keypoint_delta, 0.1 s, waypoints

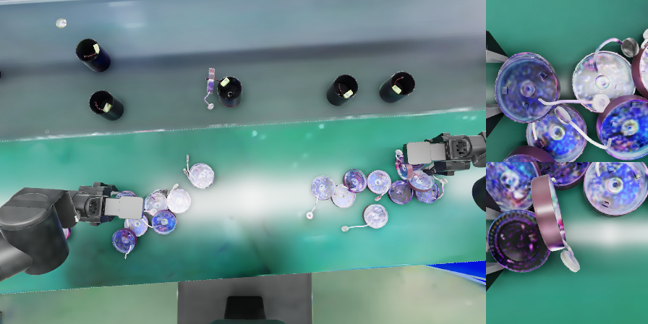R 467 849 95, 0 100 1, -5 -1 100, 45. L -333 849 -17, 0 100 1, -6 1 -100, 45. Camera 866, 0 99 10, 100 0 0

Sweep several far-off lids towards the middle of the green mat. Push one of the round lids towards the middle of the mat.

R410501491497500504497500495 L586499497497500502505501493
